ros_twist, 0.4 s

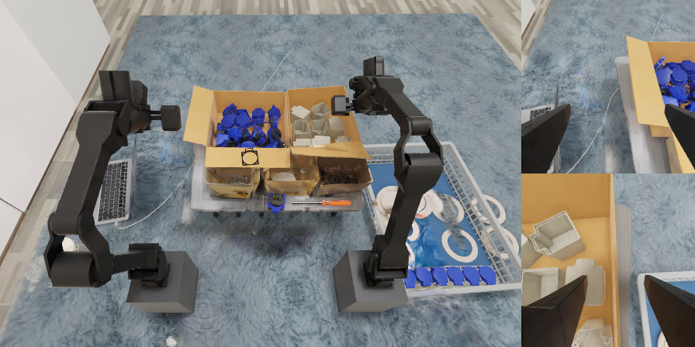R 514 -303 129, 54 1 -84, 1 -100 0, 51. L 350 306 277, 77 -1 -64, -2 -100 -1, 86. Camera -197 15 822, 55 0 -84, 0 -100 0

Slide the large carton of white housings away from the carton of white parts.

right_twist: {linear: {x: 0.007, y: 0.000, z: -0.018}, angular: {x: 0.00, y: 0.00, z: 0.00}}
right_gripper: {position: 0.051}
left_twist: {linear: {x: 0.000, y: 0.000, z: 0.000}, angular: {x: 0.00, y: 0.00, z: 0.00}}
left_gripper: {position: 0.086}
